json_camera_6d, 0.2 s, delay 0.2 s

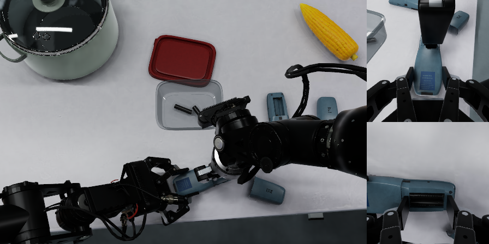R 90 105 856, 1 30 96, 94 -33 9, 51. L 11 131 859, 72 -8 69, 37 89 -28, 52. Camera 877, -1 -31 -95
{"right": {"position": [0.090, 0.105, 0.856], "rotation": [-0.343, -0.897, 0.280, 0.939, -0.330, 0.094], "gripper": 0.051}, "left": {"position": [0.011, 0.131, 0.859], "rotation": [0.591, -0.458, -0.664, 0.367, 0.886, -0.285], "gripper": 0.052}}

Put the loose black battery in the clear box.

{"right": {"position": [0.088, 0.104, 0.855], "rotation": [-0.343, -0.895, 0.284, 0.939, -0.328, 0.102], "gripper": 0.034}, "left": {"position": [0.011, 0.131, 0.859], "rotation": [0.591, -0.457, -0.665, 0.366, 0.886, -0.284], "gripper": 0.012}}
